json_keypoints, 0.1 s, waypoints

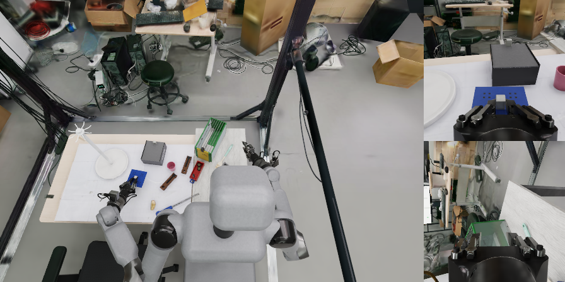R 507 -137 158, 82 36 -45, -41 -18 -89, 44. L 329 500 77, 84 -17 -52, -19 -98 1, 16. Camera -105 30 1365, 47 1 -88, 1 -100 -1
{"right": {"points": [409.5, -180.6, 212.0, 520.7, -131.4, 186.5, 494.2, -143.3, 129.1]}, "left": {"points": [227.7, 519.7, 138.4, 325.2, 482.1, 76.8, 331.9, 517.4, 76.4]}}

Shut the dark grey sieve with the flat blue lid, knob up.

{"right": {"points": [409.2, -180.3, 212.1, 520.3, -131.0, 186.0, 493.3, -143.0, 128.5]}, "left": {"points": [229.0, 521.3, 173.5, 327.4, 488.6, 111.9, 332.3, 512.2, 111.9]}}
